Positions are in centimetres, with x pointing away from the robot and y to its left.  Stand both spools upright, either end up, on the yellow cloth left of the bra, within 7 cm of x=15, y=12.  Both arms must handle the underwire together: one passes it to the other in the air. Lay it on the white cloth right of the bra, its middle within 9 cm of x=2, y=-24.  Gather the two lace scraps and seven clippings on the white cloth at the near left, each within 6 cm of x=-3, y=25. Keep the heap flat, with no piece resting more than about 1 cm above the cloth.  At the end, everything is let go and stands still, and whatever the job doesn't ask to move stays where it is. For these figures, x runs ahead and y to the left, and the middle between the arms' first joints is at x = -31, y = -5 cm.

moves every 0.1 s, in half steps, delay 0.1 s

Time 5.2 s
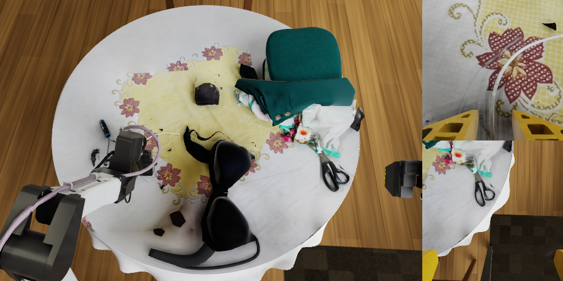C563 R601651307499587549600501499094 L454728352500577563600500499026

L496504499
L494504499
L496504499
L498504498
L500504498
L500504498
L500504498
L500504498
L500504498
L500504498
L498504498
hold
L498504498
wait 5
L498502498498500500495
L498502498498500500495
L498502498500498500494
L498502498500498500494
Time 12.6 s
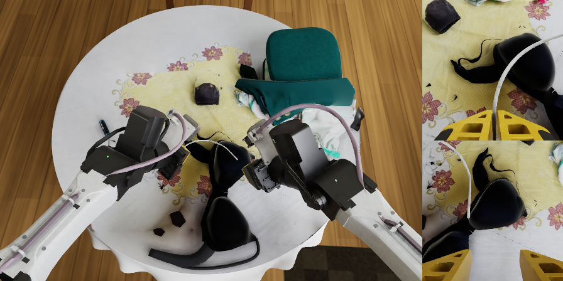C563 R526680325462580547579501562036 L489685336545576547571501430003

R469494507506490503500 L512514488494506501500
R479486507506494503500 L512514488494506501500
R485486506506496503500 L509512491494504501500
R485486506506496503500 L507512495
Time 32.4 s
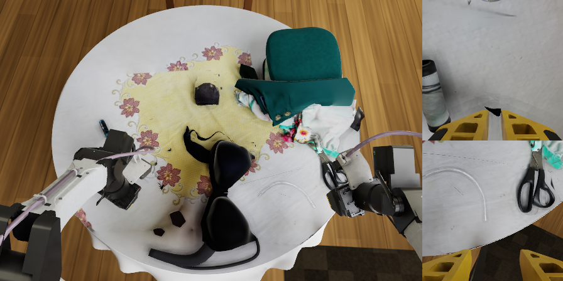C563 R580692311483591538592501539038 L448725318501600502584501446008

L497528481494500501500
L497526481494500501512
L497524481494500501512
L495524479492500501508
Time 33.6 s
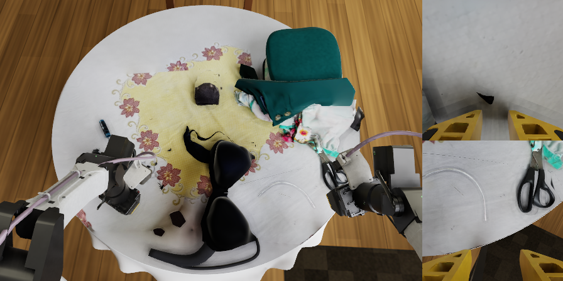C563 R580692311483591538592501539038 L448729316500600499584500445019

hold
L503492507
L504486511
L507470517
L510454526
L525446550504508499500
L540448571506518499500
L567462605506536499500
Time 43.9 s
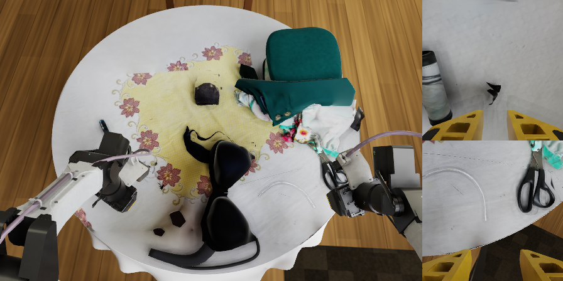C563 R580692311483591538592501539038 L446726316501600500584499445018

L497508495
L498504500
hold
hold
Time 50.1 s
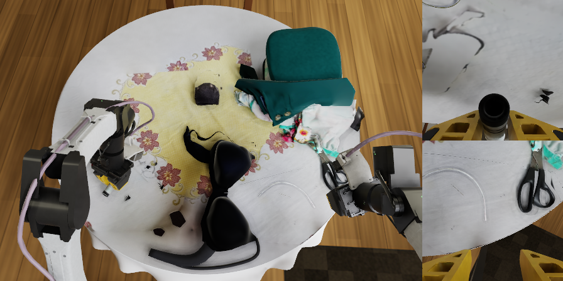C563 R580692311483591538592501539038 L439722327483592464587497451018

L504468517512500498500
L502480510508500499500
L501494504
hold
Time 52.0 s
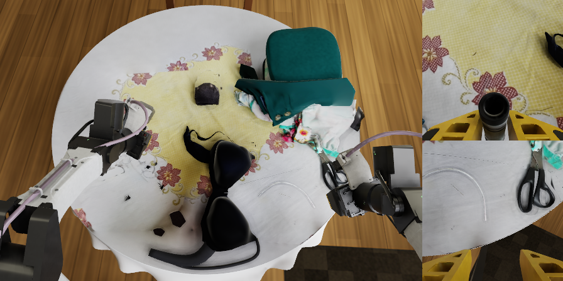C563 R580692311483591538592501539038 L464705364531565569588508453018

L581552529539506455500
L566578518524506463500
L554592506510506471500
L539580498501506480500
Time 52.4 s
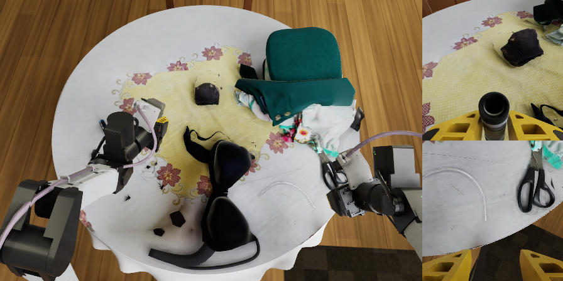C563 R580692311483591538592501539038 L473707372542538582588506453018

L531562493498506484500
L522560489493504491500
L516568486489504494500
L512572486488504496500
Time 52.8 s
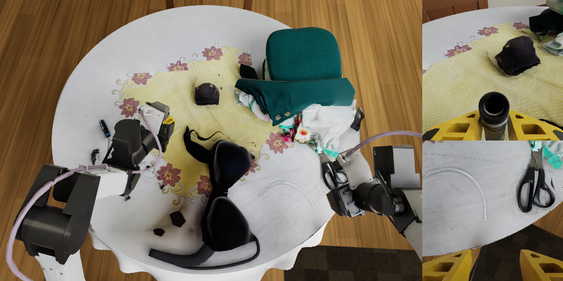C563 R580692311483591538592501539038 L476710373544533584588503453018

L510570487490504497500
L510564485490504498500
L510558485490504498500
L512550488490504498500
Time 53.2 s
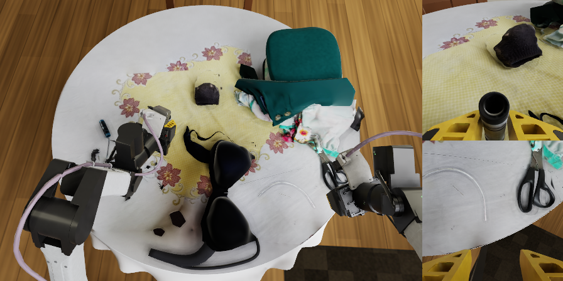C563 R580692311483591538592501539038 L476715373544533583588502453018

L512546488492504499500
L512544490492504499500
L510540489492504499500
L509536491494504497500
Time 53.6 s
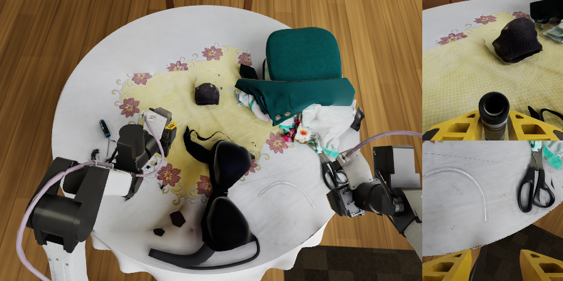C563 R580692311483591538592501539038 L476717373544534583588502453018

L509534491494504497500
L509534491494504497500
L510534489492504499500
L510532489492504499500
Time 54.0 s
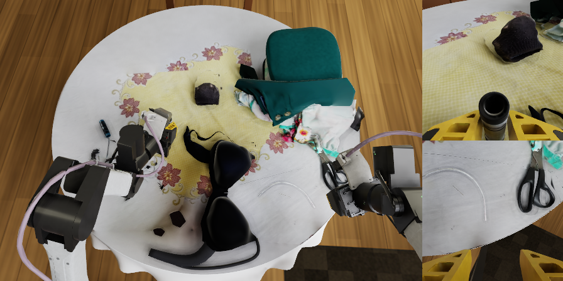C563 R580692311483591538592501539038 L476717373544534583588502453018

L509526491494504499500
L507516493
L505508495
L503502496
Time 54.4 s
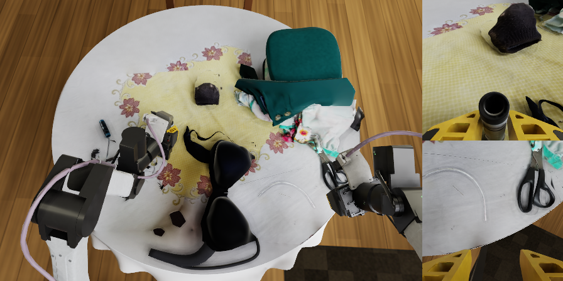C563 R580692311483591538592501539038 L477721372545536582587500451018

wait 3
L498504498
hold
L498504498
L498504498
L498504498
L498504498
hold
hold
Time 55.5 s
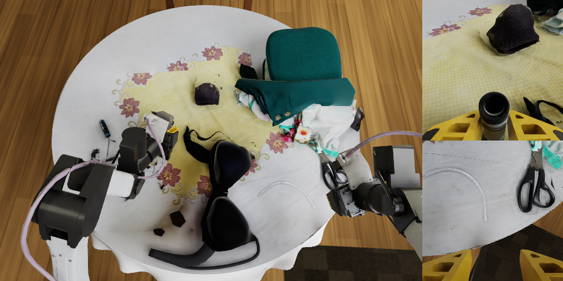C563 R580692311483591538592501539038 L477721372546536581587500451018

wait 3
L500504500
L500504500
L500506500
L498506500
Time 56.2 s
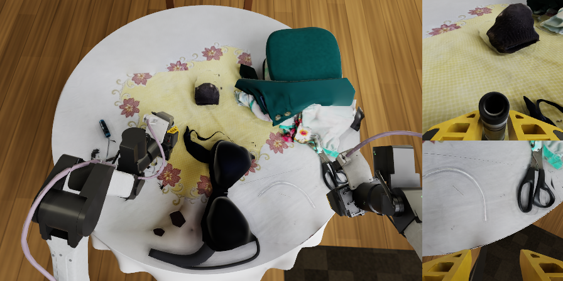C563 R580692311483591538592501539038 L477721372546535582587500451018

L498506500
L500506500
L500506500
L498506500
L498506500
L500504500
L498504500
L498504500
L500504500
L500504500
L498504500
L500504500
L500504500
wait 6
L498502500
L498500500
L498500500498500500529
L498500500498500500529
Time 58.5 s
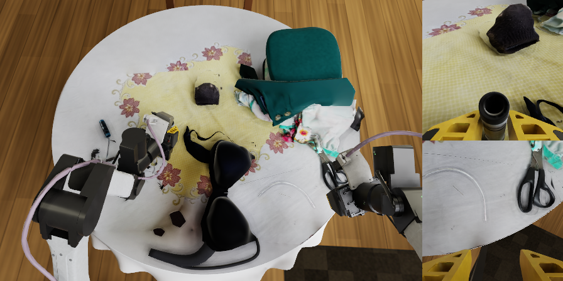C563 R580692311483591538592501539038 L477722372546537581587500451031

L499488504502500498516
L501468508509500497500
L501464508510500498500
L501464508510500498500
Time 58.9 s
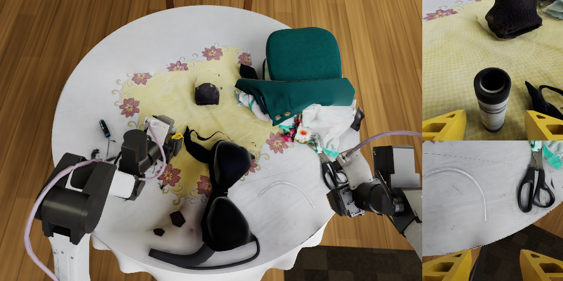C563 R580692311483591538592501539038 L477725371545540580587499451046

L496458497509500497500
L490454486509500497500
L484446471507500497500
L479440462507502497500
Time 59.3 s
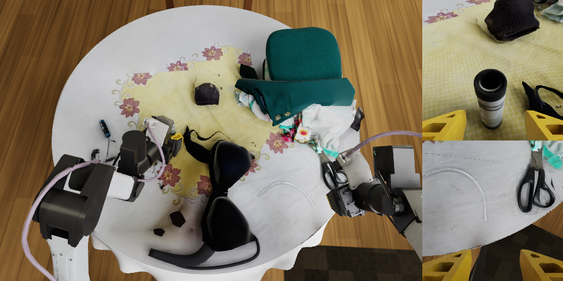C563 R580692311483591538592501539038 L476722368546538580587499450046

L464436456506500499500
L451438452
L431452461481492507500
L420464469457486514500
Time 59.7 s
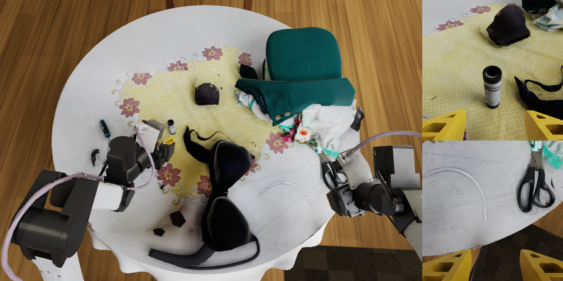C563 R580692311483591538592501539038 L470717360544544578588496452046

L407454484451480517500
L402432507457478518500
L394434516460476520500
L388450515458476524500
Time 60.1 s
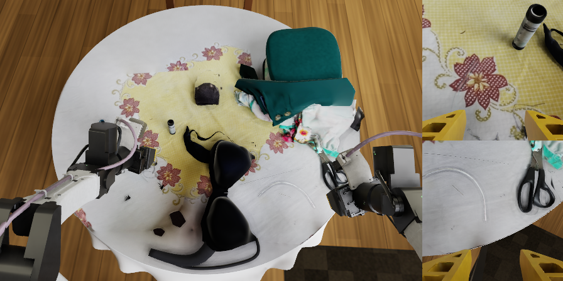C563 R580692311483591538592501539038 L454716353531577556593487466046

L385472511453476527495
L383490510449478529495
L382520506445478528492
L383534500443480528493
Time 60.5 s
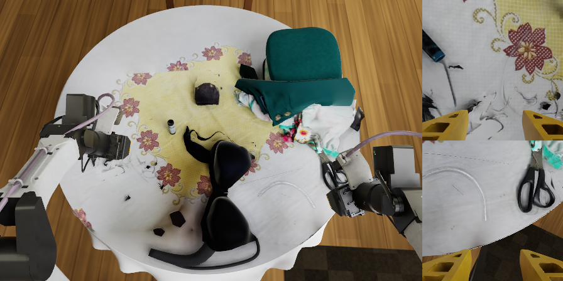C563 R580692311483591538592501539038 L435714350514596523598489485038

L396530502454482525493
L410524506462486524500
L434516506475490520500
L450512507483494516500
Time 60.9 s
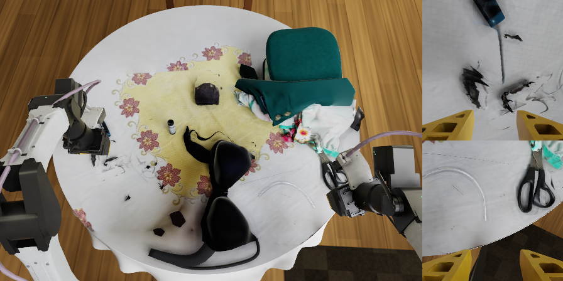C563 R580692311483591538592501539038 L424718350505600503600496494033

L465506503490496511500
L473504504495498507500
L479504505497498506500
L483504504497498506500
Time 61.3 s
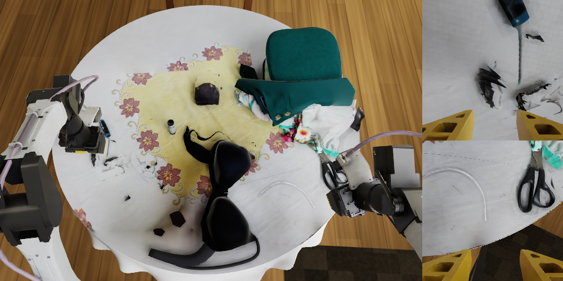C563 R580692311483591538592501539038 L423718350503600501600497494033

L484506502497498506500
L484506500497498506500
L486506500
L490502500
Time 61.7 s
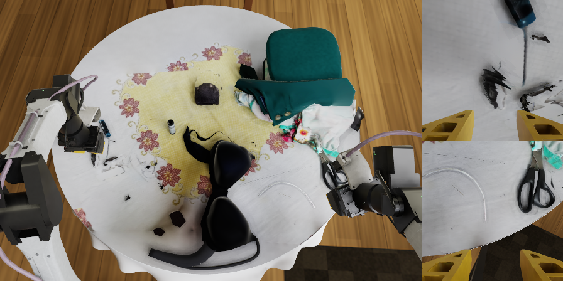C563 R580692311483591538592501539038 L421719350501600500600499495033

L496500501
hold
hold
hold
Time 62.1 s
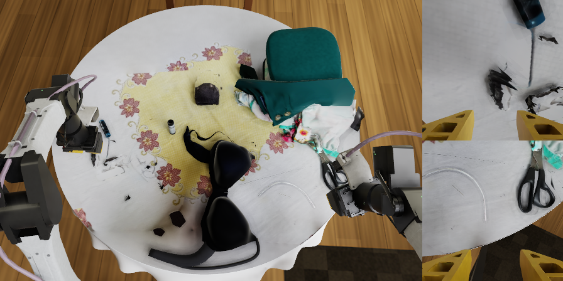C563 R580692311483591538592501539038 L420719351501600500600499495033

hold
L502512498500502500505
L503524496500502500505
L505538493
L506550489
L506552485494500499500
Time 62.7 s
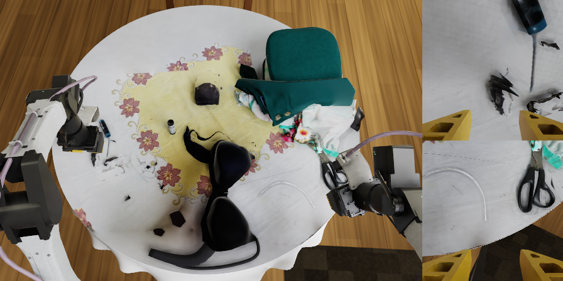C563 R580692311483591538592501539038 L420721352500600501600500495037

L507548483494500499500
L506538487
L506534487
L506528487
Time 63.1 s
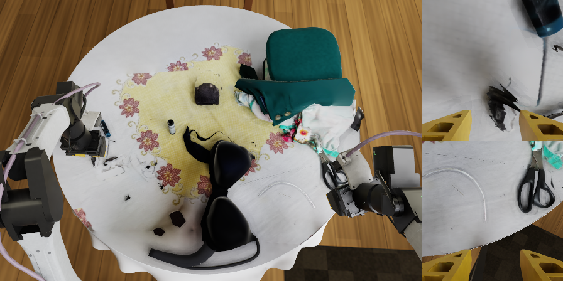C563 R580692311483591538592501539038 L420726351500600501600500495037

L506526487
L506522487
L506522487
L506520487
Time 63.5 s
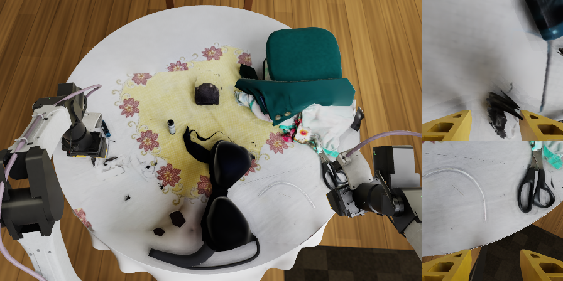C563 R580692311483591538592501539038 L420727351500600500600500495037

L506518487
L506516487
L506516487
L506516487
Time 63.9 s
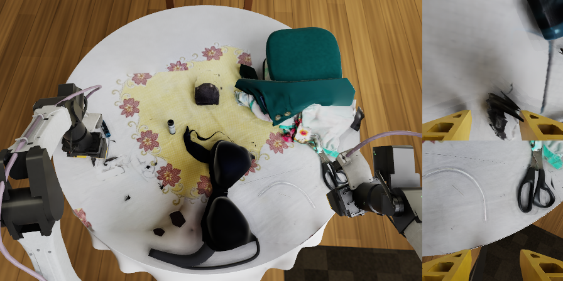C563 R580692311483591538592501539038 L420728351500600500600500495037

L505512491
L505510493
L505508493
L505508493498502500495
L505510493498502500495
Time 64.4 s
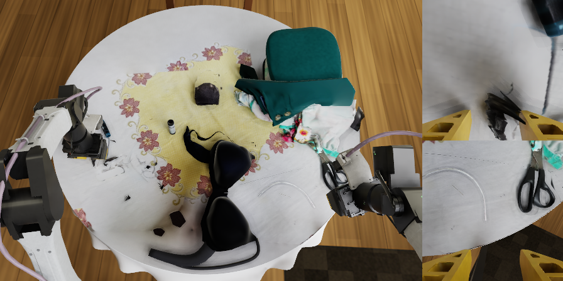C563 R580692311483591538592501539038 L420729350500600500600500495035

L505510493498502498495
L505508491496500497495
L505508491496500499495
L505508491496500499495
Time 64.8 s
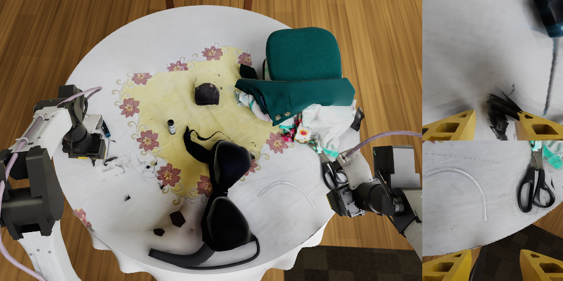C563 R580692311483591538592501539038 L420729351500600500600500495029

L503508492496500499495
L503508492498500498495
L505508493498500498495
L505508491496500499495
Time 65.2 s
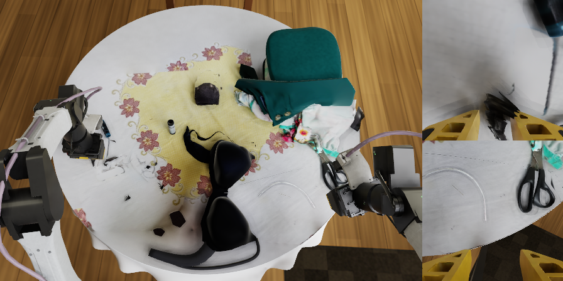C563 R580692311483591538592501539038 L420729351500600500600500495022

L505508491496502499495
L503508492496500499495
L501508492496500499495
L501508492496500499495
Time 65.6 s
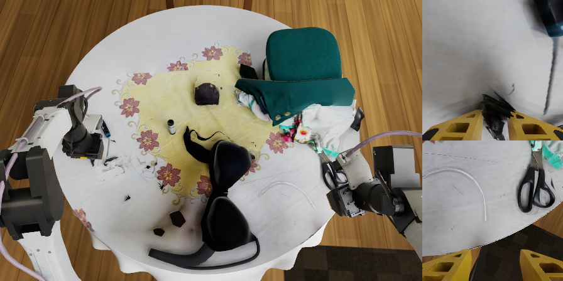C563 R580692311483591538592501539038 L420729350500600500600500495018

L503508492496500499495
L503502494496500499508
L503496496
L502490498
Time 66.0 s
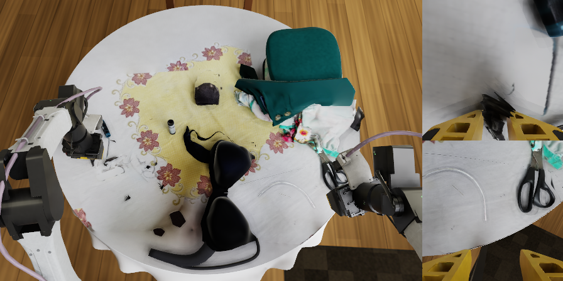C563 R580692311483591538592501539038 L420729350500600500600500495018

L502482502
L501470504
L500458510
L499452520508500501500
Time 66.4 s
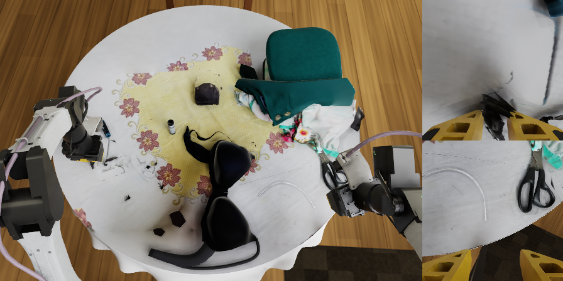C563 R580692311483591538592501539038 L421727348501600495600499495018

L498450524510500502500
L499456522510500502500
L499460522510500500500
L499462522510500500500
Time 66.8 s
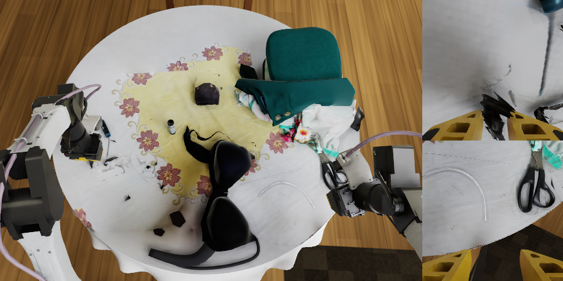C563 R580692311483591538592501539038 L421726348501600495600499495018

L499464522512500502500
L501464522512502502500
L501466522510500500500
L499466520510500502500
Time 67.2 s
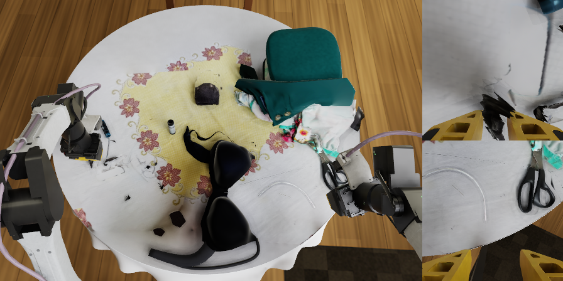C563 R580692311483591538592501539038 L420725349501600496600499495018

L500474514508500501500
L501482504
L499484504
L499486504
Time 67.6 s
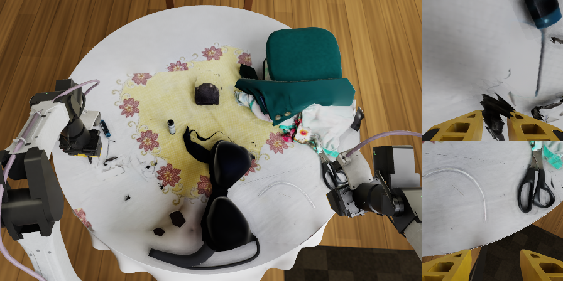C563 R580692311483591538592501539038 L420723350500600498600500495018

L499490504
L500496502
hold
hold
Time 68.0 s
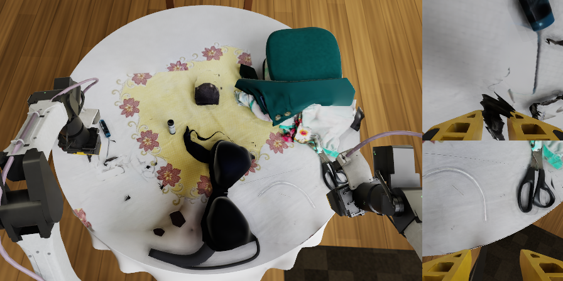C563 R580692311483591538592501539038 L420721351500600499600500495018

hold
L504500484
L509500471
L521504428
L532510398
L542514369
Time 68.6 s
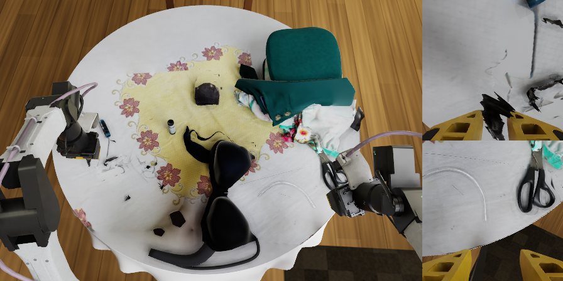C563 R580692311483591538592501539038 L423720339500600500600500496018

L548514360
L544518369
L538520382
L528532411
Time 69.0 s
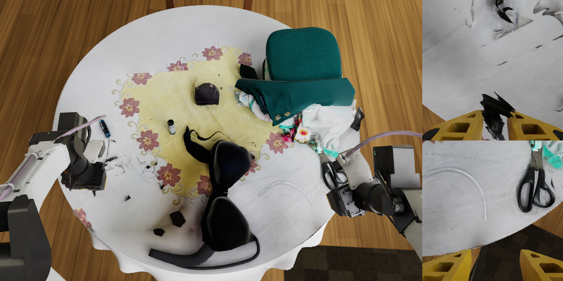C563 R580692311483591538592501539038 L430719320500600501600500495018

L521544430
L513550457494500499500
L507550469492500499500
L503542480494500499500
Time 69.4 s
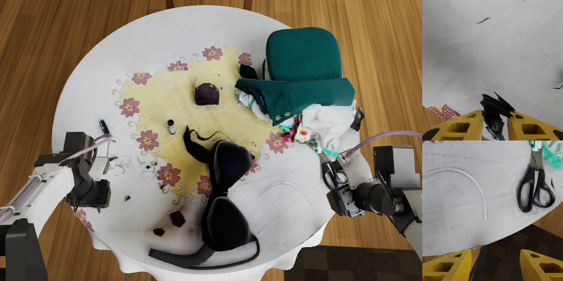C563 R580692311483591538592501539038 L431723315500600503600500496018

L505540481492500499500
L503538478490500498500
L504536476490500498500
L504536476488500500514
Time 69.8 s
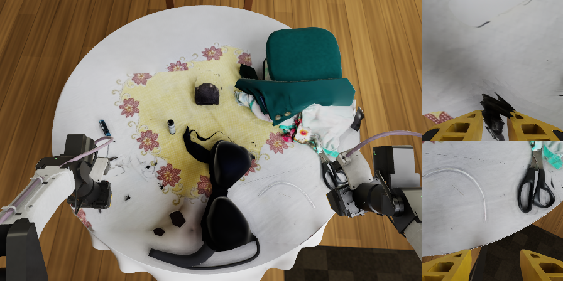C563 R580692311483591538592501539038 L431724316500600504600500496018

L504534474488500500512
L504532476488500498506
L504532476488502498500
L504532476488502500500
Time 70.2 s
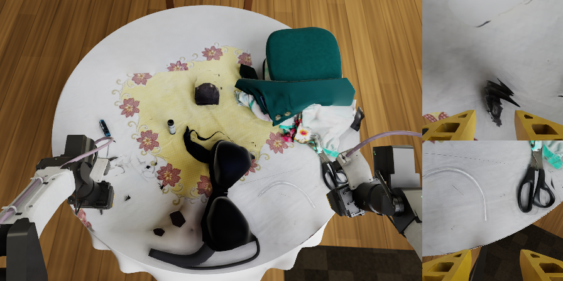C563 R580692311483591538592501539038 L431725315500600504600500496030

L505528481490502498500
L504518488494502499500
L503508494
L502504498
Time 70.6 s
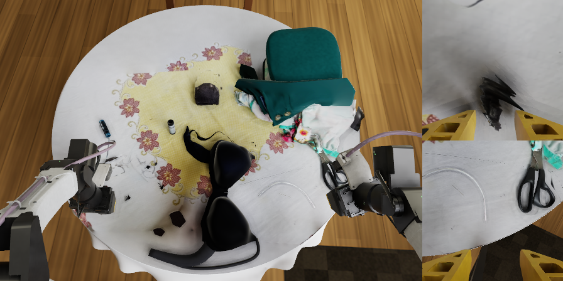C563 R580692311483591538592501539038 L432728313500600499600500496030

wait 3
L501492506
L502484512
L503468519
L504452527
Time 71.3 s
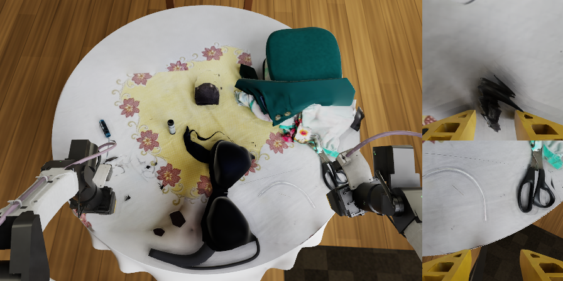C563 R580692311483591538592501539038 L432727313500600497600500495030

L503448549506512499500
L502448563506524499500
L500462591506550499500
L500474605504572499500
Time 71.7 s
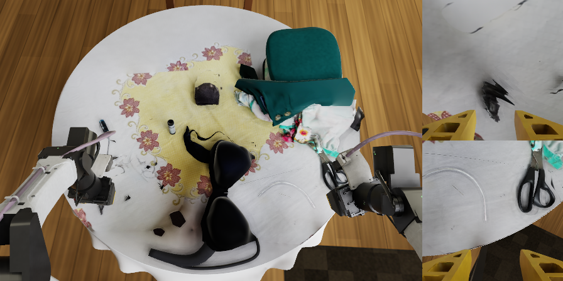C563 R580692311483591538592501539038 L432721320500600498599500486030

L499482615504586499500
L499482613504594499500
L499482601504586499500
L499484587504578499500
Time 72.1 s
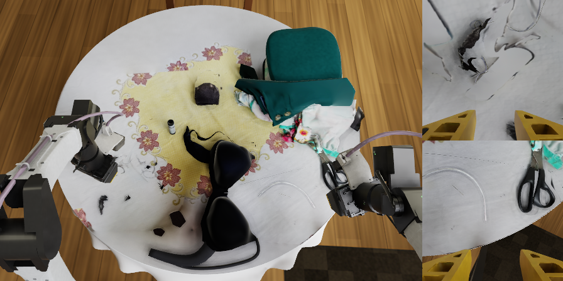C563 R580692311483591538592501539038 L432721338500600498585499448030

L498484562504558501500
L499486546504544501500
L500486526502526500500
L499486518502516500500
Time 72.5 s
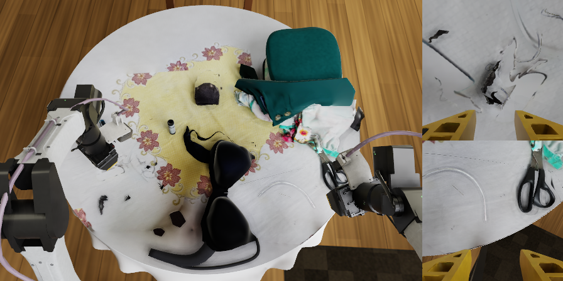C563 R580692311483591538592501539038 L432720346500600499570499429030

L498488512502508500500
L498488512502506500500
L498488510
L498488510
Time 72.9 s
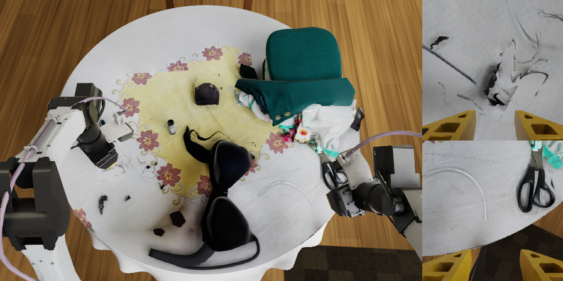C563 R580692311483591538592501539038 L432720346500600498568499427030

L499490508
L499494504
hold
hold
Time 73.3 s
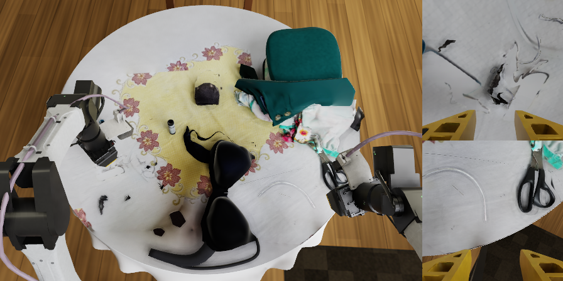C563 R580692311483591538592501539038 L432719347500600499567500426030

hold
L500512498500500500505
L501524496500500500505
L502538490
L502548484
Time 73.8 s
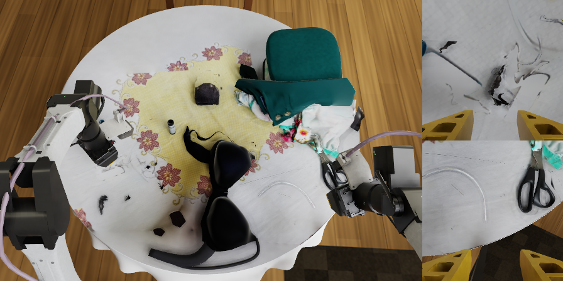C563 R580692311483591538592501539038 L432721348500600501567501426034

L501552480
L501548482
L502540484
L502534484
